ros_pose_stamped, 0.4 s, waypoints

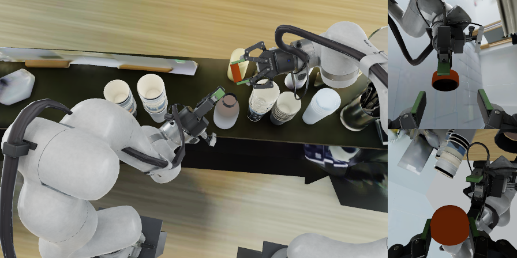R 528 7 677, -36 91 -22, -75 -42 -51, 56. L 485 42 633, 67 -61 42, 54 1 -84, 79. Camera 56 46 1539, 30 6 -95, 19 -98 0
right_pose: {position: {x: 0.5281, y: 0.0074, z: 0.6772}, orientation: {x: -0.741, y: 0.248, z: 0.401, w: 0.478}}
right_gripper: {position: 0.0556}
left_pose: {position: {x: 0.4851, y: 0.0416, z: 0.6332}, orientation: {x: -0.122, y: 0.523, z: -0.693, w: 0.481}}
left_gripper: {position: 0.0789}

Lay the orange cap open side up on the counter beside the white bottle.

right_pose: {position: {x: 0.5299, y: 0.0067, z: 0.6720}, orientation: {x: -0.742, y: 0.261, z: 0.396, w: 0.474}}
right_gripper: {position: 0.0160}
left_pose: {position: {x: 0.4853, y: 0.0475, z: 0.6399}, orientation: {x: -0.131, y: 0.510, z: -0.700, w: 0.483}}
left_gripper: {position: 0.0783}
